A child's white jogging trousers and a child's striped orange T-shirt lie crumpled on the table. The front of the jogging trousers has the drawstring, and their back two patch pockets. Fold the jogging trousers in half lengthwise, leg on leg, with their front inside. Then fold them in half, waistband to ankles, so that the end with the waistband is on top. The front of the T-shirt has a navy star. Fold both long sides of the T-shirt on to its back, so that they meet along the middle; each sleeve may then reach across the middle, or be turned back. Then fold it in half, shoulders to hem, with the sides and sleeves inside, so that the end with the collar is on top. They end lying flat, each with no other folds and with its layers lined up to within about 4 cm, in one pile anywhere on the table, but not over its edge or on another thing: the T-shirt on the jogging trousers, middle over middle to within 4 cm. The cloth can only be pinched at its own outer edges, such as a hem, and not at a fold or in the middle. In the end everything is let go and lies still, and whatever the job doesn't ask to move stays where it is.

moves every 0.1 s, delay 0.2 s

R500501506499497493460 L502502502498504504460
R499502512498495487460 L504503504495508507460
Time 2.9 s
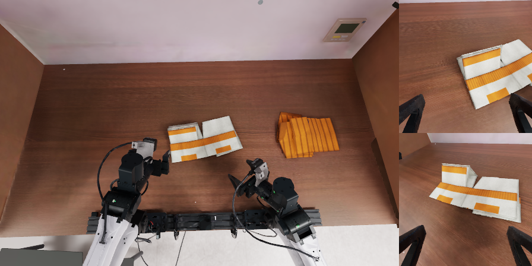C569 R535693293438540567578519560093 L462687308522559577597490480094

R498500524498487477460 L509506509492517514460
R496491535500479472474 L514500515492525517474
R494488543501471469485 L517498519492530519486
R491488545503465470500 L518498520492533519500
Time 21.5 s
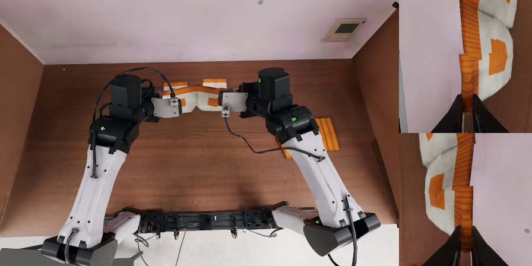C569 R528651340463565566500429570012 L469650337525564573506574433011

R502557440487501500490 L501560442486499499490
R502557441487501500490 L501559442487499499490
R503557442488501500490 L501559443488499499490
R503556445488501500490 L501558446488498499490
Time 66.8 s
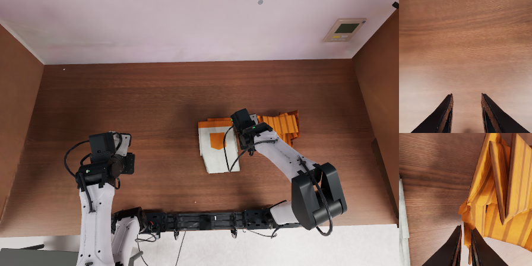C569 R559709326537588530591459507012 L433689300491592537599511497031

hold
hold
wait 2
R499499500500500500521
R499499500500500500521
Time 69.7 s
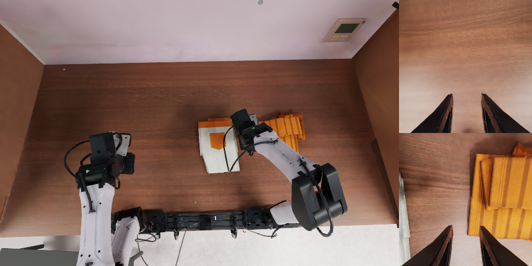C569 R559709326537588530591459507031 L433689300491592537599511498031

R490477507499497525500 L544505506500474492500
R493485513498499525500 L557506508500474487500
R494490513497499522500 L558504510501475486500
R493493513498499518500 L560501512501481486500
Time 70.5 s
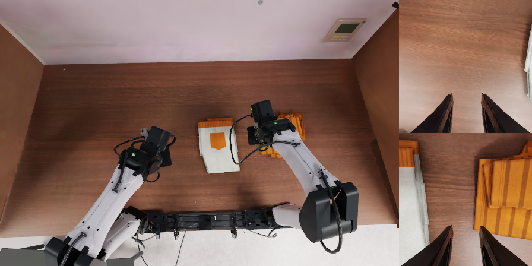C569 R559700327511595528599488504031 L469693305501595533598493518031

R500497515498502512500 L570503511498496484500
R500498516497502510500 L570503510501498485500
R500498515496502509500 L571503509503500487500
R500499516496502508500 L571503508505502488500
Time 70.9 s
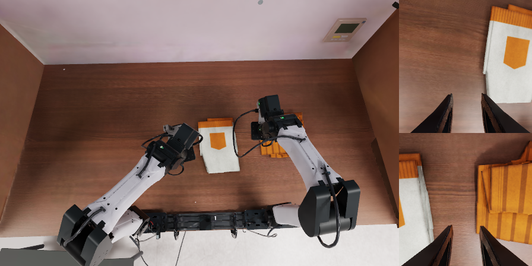C569 R561699330504596527600496499031 L492695310515593534596478519031

R501499516496502508500 L570504509507503489500
R502499516495502507500 L568504510508503490500
R503500516495502507500 L566504511508503492500
R503501517496502507500 L565504512509503492500
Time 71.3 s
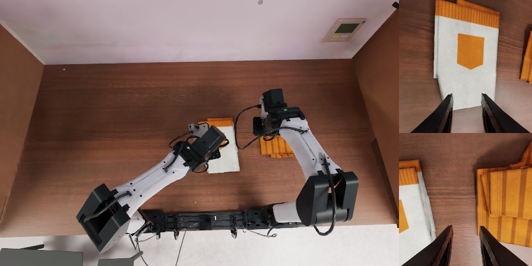C569 R562699333502598522600499496031 L517697313530587539593464510031

R503501517496503507500 L566504513510503492500
R503503516492502500500 L565504513516506495500
R503506516488502493500 L565505514522507497500
R505510517486502486500 L564507513528509500500
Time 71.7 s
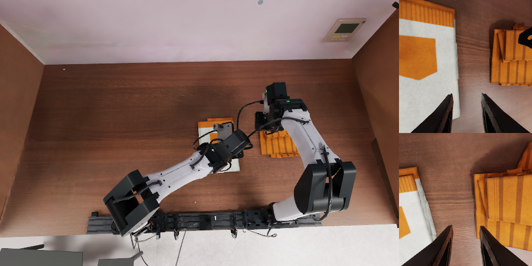C569 R563699337500599516600501493031 L540698317542578547588452500031

R507512517486502481500 L562509514532510502500
R507511516489502482500 L549509512529508505500
R509509514492503484500 L536508511525506507500
R507505511496503489500 L518503509517503506500
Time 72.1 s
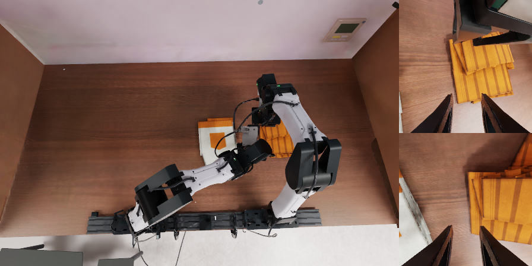C569 R564703340516599498599484494031 L564701320553558561583450476031

R505503509498502494500 L507499507510502505500
R503502507499501497500 L501498504506500504500
R501503506 L502498503504500502500
R500504505 L502499503503500501500
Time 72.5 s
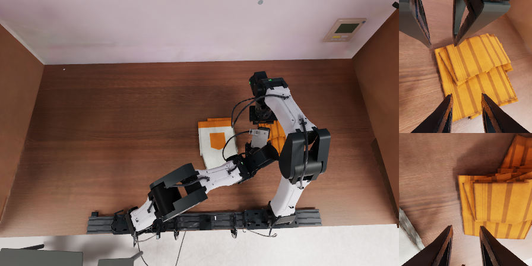C569 R566703341525597495597475493031 L568702322553553566584457468031

R499504505 L503499502
R499504503 L502500502
R499502502 L501501500
L501501500
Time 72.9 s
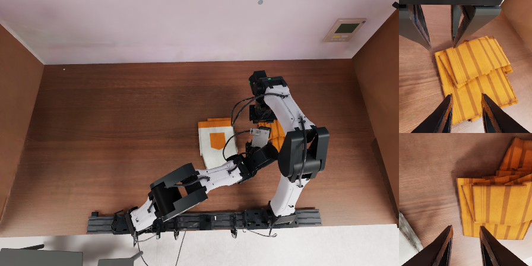C569 R566704342525597494596474493031 L568701322552552567584458467031

hold
hold
hold
hold
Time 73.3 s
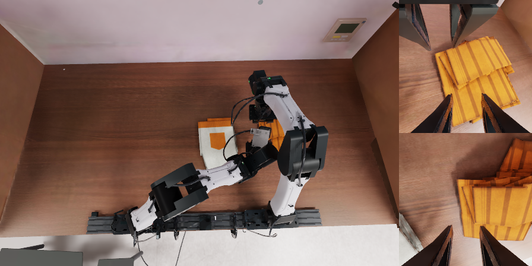C569 R566704342525597494596474493031 L568702322552552568585459467031

R502503500501500498500 L501504499497497504500
R504505501501500496500 L502507498495493508500
R509511501501500491500 L502515497490486515500
R508511499500500491500 L500511499493487510500
R507510496499500493500 L500503502497490501500
R505507495498500496500 L496499504499494498500
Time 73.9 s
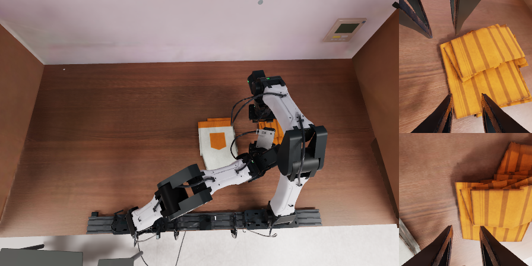C569 R567705343530595495595469492031 L570706321538565566592471475031

R504505496 L494500504499496500500
R503505496 L494501503499497500500
R503505497 L495502503499497500500
R502505496 L496501502
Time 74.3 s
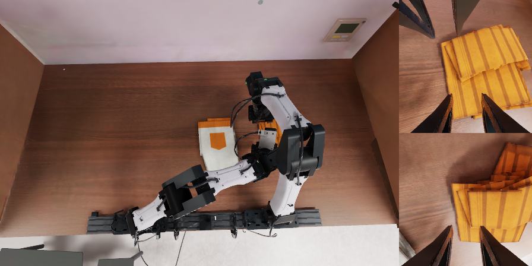C569 R568705343533594495594467493031 L570705321537564568593469478031

R502504498 L497501501
R501502499
hold
hold
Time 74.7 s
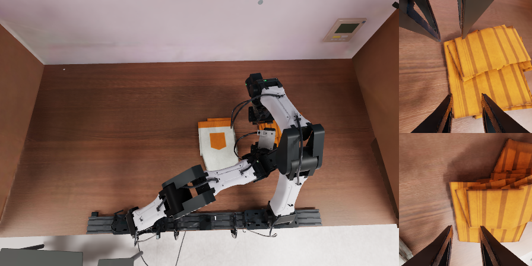C569 R568706342534594494594466493031 L569706321536564568593469480031

hold
R502503500 L500505499495498499500
R504505500 L500510499490495497500
R507510500 L503520499484493494500
R510513500 L504531499480492492500
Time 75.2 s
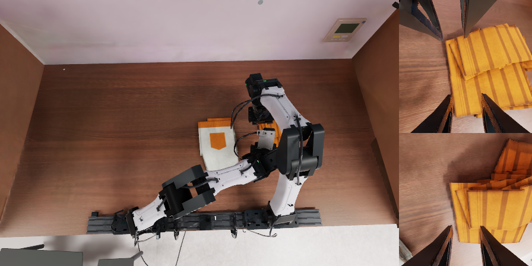C569 R568707342534594494594466493031 L569706321534567566594469483031

R512515500 L502538500484494493500
R513515500 L501539500490496494500
R511512500 L501530499494498496500
R510509499 L498527497495500499500
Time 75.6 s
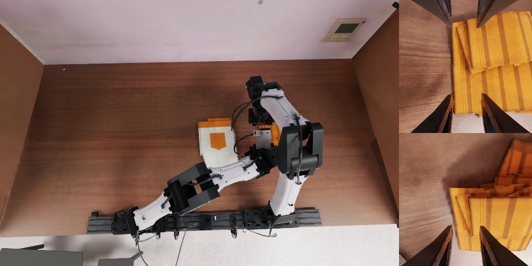C569 R570712343533594495594466492031 L570715321533573560592462495031

R508506500 L495523497496500501500
R508505500 L495521498497501501500
R506503500 L495518498497501501500
R505501499 L494516498497501501500
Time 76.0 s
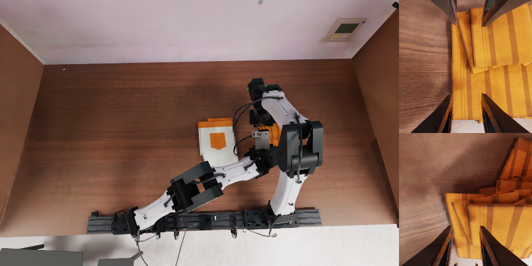C569 R571715343534594495594466493031 L571718321534573559592460496031

R505500500500499500489 L494515498497501501489
R505500500500500500489 L494515498497501501489
R505499499500500500494 L495513498497501501494
R504498500 L495513498497501501500
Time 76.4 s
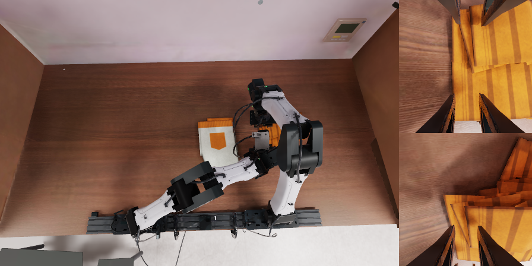C569 R572716343534594495594466493021 L571719321534573559592460496021

R502498500 L495511499
L497508500
R500498500500500500491 L498504500499500501491
R500498501500500500491 L500501500500500500491
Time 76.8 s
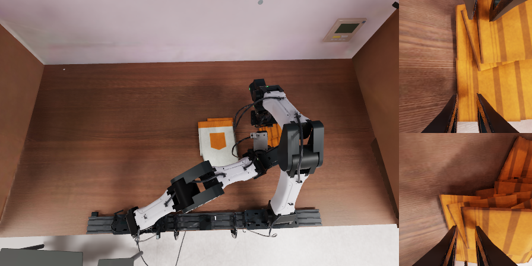C569 R573716343534594494594466493021 L569722320534575557592461497021

R500498501500500500495
R500498502
R500499502
R500499502
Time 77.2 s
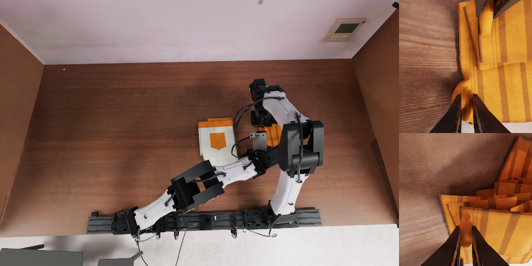C569 R573716343534594494594466493013 L569722320534575557592461497013

R500499502501500500487 L500500500500500500488
R500499502501500500487 L500500500500500500488
R500499501501500500489 L500500500500500500490
R500499501500500500489 L500500500500500500490
